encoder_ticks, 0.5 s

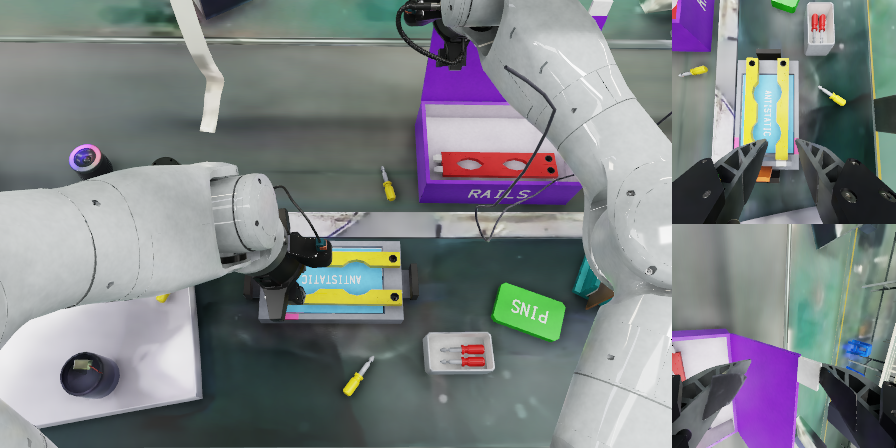R joints 12 -66 -11 -52 12 26 56, 697 -176 235, 58 0 -81, 81 1 58, 79. L joints 115 82 -112 -124 -103 10 -28, 304 48 136, 1 -26 -97, -100 -1 0, 33. Camera 96 -2 859, 38 0 -92, 1 -100 1
2190,1295,1919,1454,2188,2338,2686,79,3352,2978,773,640,873,2161,1731,33

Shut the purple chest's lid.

2230,1430,1920,1191,2188,2463,2687,79,3352,2978,773,640,873,2161,1731,32
